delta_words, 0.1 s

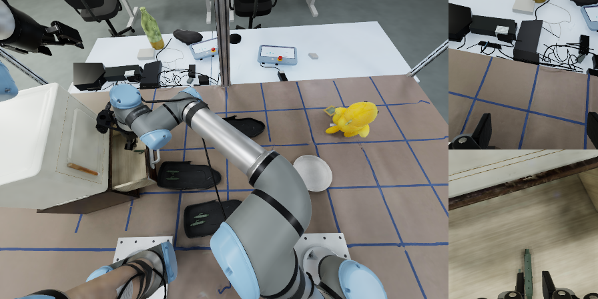R -426 595 308, -44 90 0, 0 0 100, 20. L -472 270 453, -17 74 65, 97 0 25, 88. Camera 798, -5 91 41, 100 5 0

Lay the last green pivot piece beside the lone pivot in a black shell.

R left 12 down 19 near 3 tipaway 0 close 1 L right 0 tipaway 0
